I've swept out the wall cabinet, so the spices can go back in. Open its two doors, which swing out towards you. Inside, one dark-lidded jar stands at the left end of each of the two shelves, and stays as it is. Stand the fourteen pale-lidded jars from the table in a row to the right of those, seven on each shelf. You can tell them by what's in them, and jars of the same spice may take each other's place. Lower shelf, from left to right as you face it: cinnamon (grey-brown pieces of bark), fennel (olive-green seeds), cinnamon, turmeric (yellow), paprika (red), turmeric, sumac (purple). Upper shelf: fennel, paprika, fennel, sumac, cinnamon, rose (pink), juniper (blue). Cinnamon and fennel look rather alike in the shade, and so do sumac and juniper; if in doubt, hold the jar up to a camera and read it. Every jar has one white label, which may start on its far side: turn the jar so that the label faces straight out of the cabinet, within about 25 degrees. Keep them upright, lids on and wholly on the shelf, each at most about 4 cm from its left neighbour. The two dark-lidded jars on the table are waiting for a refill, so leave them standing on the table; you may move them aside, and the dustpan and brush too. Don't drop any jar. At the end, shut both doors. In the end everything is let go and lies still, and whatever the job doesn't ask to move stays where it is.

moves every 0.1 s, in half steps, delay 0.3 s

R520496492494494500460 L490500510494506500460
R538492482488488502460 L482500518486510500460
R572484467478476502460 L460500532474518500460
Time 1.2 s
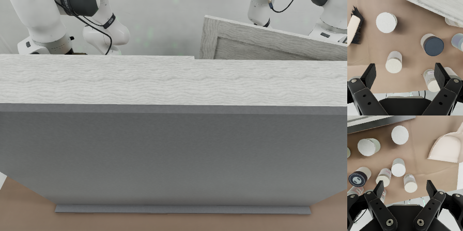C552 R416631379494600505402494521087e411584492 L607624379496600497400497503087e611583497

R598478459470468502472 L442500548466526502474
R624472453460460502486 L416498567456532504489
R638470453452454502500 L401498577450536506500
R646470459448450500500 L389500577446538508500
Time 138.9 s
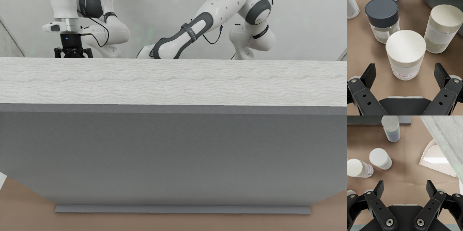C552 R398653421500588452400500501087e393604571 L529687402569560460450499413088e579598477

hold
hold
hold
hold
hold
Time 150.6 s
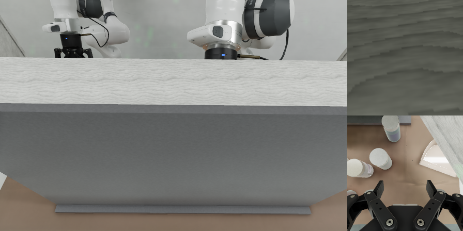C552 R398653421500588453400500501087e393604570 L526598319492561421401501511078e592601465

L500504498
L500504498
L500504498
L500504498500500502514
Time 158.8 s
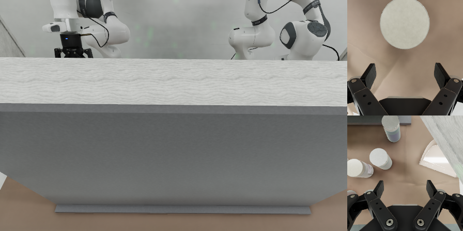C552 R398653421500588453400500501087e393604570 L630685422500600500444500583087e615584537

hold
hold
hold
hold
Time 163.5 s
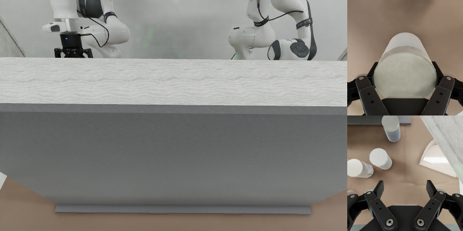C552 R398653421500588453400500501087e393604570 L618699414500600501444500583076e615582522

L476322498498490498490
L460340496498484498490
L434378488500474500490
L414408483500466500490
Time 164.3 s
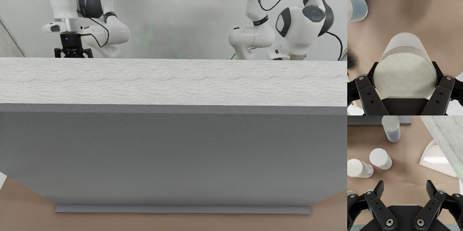C552 R398653421500588453400500501087e393604570 L611665411501600499432502573076e614583531

L326488435504426504490
L324488429502426504490
L324494429502424504490
L324498429502424506490
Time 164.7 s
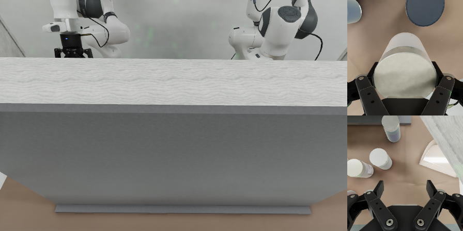C552 R398653421500588453400500501087e393604570 L589665407502600499411502545076e610582524

L324510433502424506490
L326518433502424504490
L332534435502426502490
L338544435500428500490
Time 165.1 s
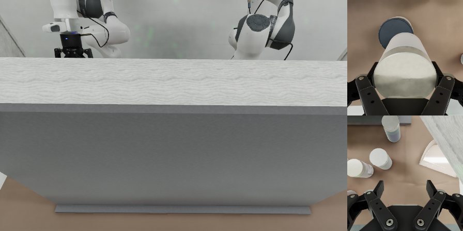C552 R398653421500588453400500501087e393604570 L561668398501600500400501500076e605582508

L344560439500430500490
L350570443500432500490
L368576449500440500490
L384578453500448500490
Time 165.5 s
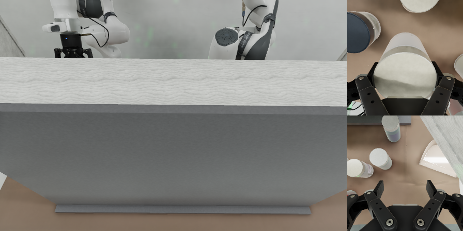C552 R398653421500588453400500501087e393604570 L540676392500600500406501466076e601585493

L410564461500460500490
L432548464498468500490
L460518470496480500490
L478492474496490500490
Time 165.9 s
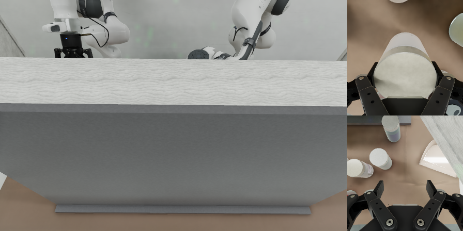C552 R398653421500588453400500501087e393604570 L521691388500600501421501438076e595592477

L492474478496496498490
L498468480
L498470484
L498472488
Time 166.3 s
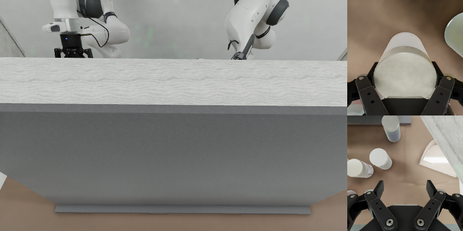C552 R398653421500588453400500501087e393604570 L514700386499600502428501430076e591597470

L498476492
L500484496
L502492500
hold
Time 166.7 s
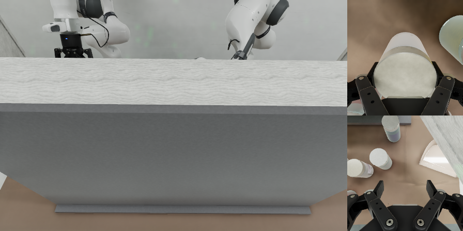C552 R398653421500588453400500501087e393604570 L514697384499600500429500430076e591597470

hold
hold
hold
hold
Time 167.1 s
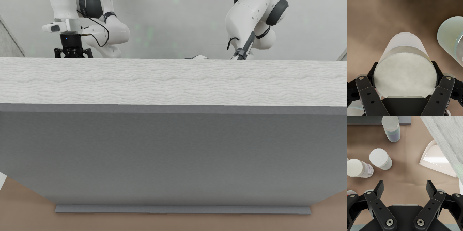C552 R398653421500588453400500501087e393604570 L514695384501600500429501430076e591597470

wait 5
L498502500500492500490
L498506500500484500490
L498512500500472500490
L500516500500464500490
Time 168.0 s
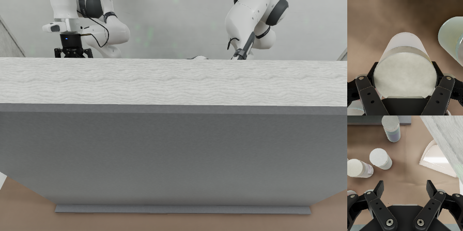C552 R398653421500588453400500501087e393604570 L514696384501600501429501430076e591598470

L500516498498464502490
L498516498498466502490
L496516498498478504490
L496516500498488504490
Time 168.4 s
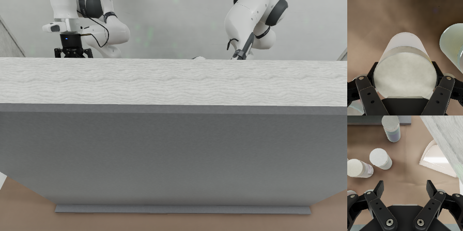C552 R398653421500588453400500501087e393604570 L514697384502600501439502421076e591598470

L496516500498494504490
L496516500
L496512498
L496508498
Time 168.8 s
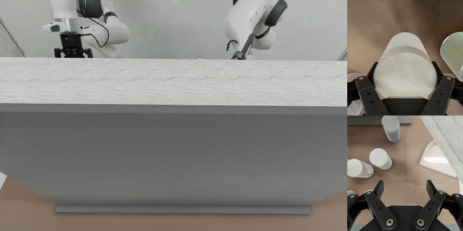C552 R398653421500588453400500501087e393604570 L514699384502600501448502415076e590598469

L496506500
L496506500
L496506500
L498506500
L500506502
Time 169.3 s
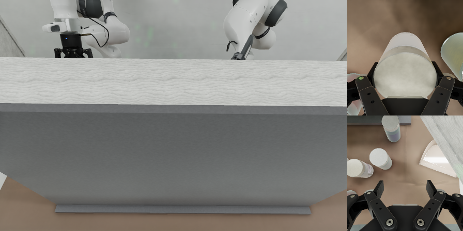C552 R398653421500588453400500501087e393604570 L514700384502600501449502414076e590598469

L502506504
L502506506
L502506506
L502506506502500500514
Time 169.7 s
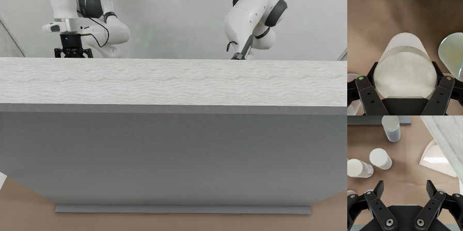C552 R398653421500588453400500501087e393604570 L514700383501600500449500414076e590598469

L502506506502500500512
L502506506502500500512
L500504506502500500508
hold
L498494500
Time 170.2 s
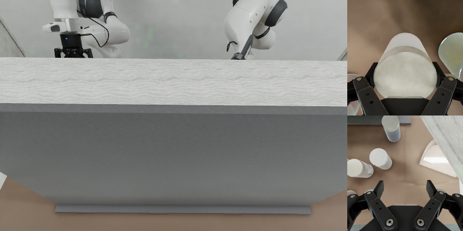C552 R398653421500588453400500501087e393604570 L514700383501600500449500414084e590598469

L498494500
L498494500
L498494498
L500494498
L500494498
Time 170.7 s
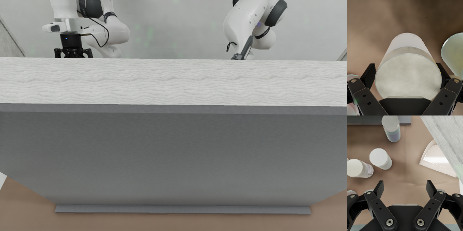C552 R398653421500588453400500501087e393604570 L514701384501600500449501414088e590598469

L502496500
hold
L502484502
L502470502
